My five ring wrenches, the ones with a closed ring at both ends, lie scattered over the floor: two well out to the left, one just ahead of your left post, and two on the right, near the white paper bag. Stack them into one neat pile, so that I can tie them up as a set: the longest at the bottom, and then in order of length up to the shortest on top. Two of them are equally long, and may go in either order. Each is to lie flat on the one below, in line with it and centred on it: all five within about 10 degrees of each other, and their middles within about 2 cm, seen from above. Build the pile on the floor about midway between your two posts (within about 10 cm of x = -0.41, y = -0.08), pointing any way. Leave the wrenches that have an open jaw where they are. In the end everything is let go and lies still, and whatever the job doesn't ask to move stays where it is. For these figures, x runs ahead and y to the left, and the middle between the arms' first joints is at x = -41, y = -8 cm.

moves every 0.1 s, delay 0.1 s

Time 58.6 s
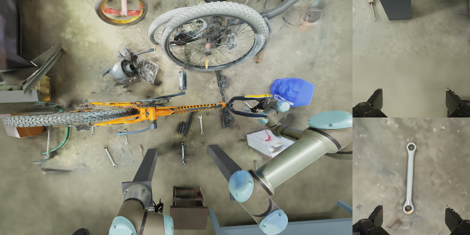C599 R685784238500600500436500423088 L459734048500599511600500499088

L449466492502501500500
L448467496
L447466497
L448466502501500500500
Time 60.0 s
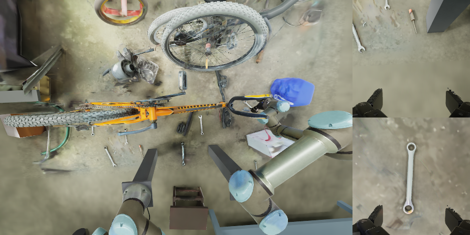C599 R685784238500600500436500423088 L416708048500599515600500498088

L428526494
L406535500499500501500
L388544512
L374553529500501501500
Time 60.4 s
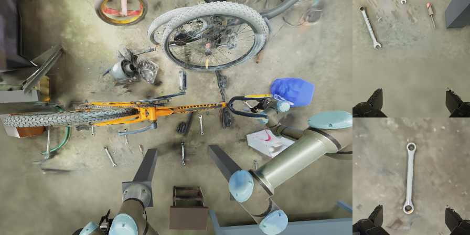C599 R685784238500600500436500423088 L384719048499599514600501498088

L367559550502501501500
L415540539
L418543554
L412552575502501500500
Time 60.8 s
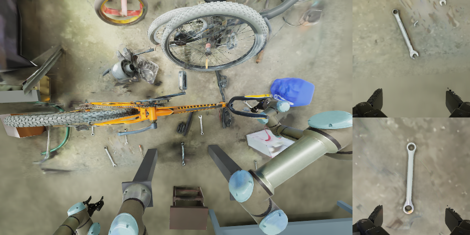C599 R685784238500600500436500423088 L348736062498599516600502497088

L421546569
L435547579
L437553598502501499500
L445547588
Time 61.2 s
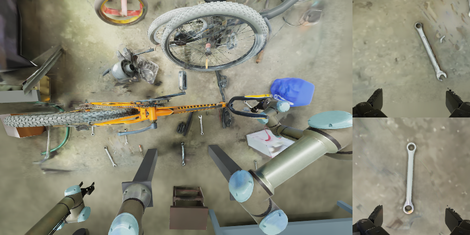C599 R685784238500600500436500423088 L317756094498598518600503496088

L462544589503501499500
L469548601503500499500
L473542590
L487538581502501499500
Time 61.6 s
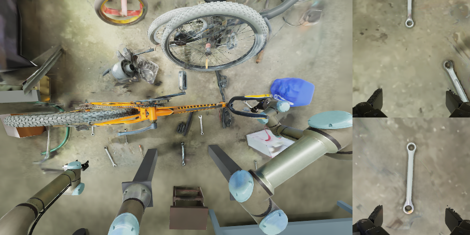C599 R685784238500600500436500423088 L304773129499598521600502495088

L494537581502501499500
L495545601502501498500
L503533574502501498500
L504520546
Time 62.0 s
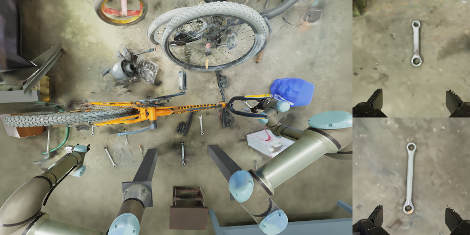C599 R685784238500600500436500423088 L303784154501597523600501494088

L503509520
L501502506
hold
hold
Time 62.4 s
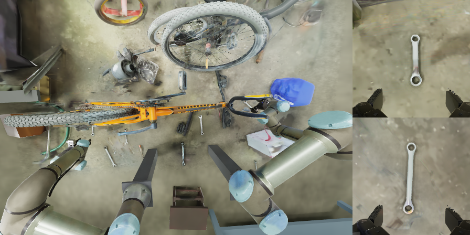C599 R685784238500600500436500423088 L304788163501597524600500493088

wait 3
R507516498
R521550492500502500500
R531580484500504500500
R526575482500504500500
R511541488
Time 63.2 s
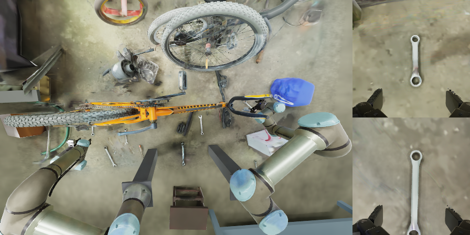C599 R693806234500600500433501426088 L304788163501597524600500493088

R502511496
hold
hold
hold
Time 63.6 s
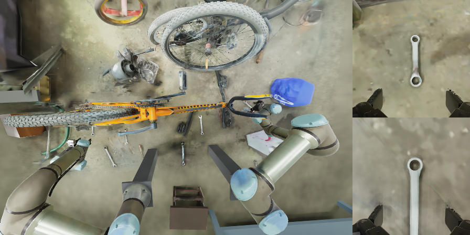C599 R694809233500600500433500426088 L304788163501597524600500493088

hold
R501499500500500500460
R501499501500500500460
R500500500500500500460
R500500500500500500460
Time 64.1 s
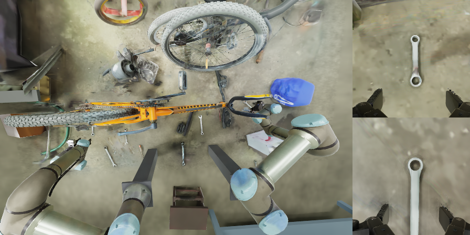C599 R694809233500600500433500426059 L304788163501597524600500493088

R500500500500500500460
R500500500500500500460
R500500500500500500462
R500500500500500500477
